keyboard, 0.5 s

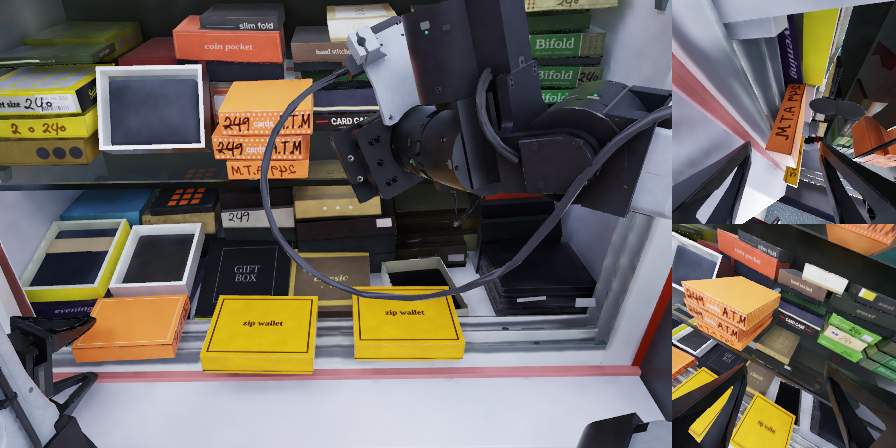R 46 189 481, -29 28 91, 87 -33 38, 83. L -298 434 423, 43 29 85, 12 -96 27, 72. Camera 495, 0 52 85, 100 1 0

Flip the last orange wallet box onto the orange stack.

R> d96 r22 s24 k8 e2 j8 z15 L> d7 f3 w2 k1 e1 l1 x42
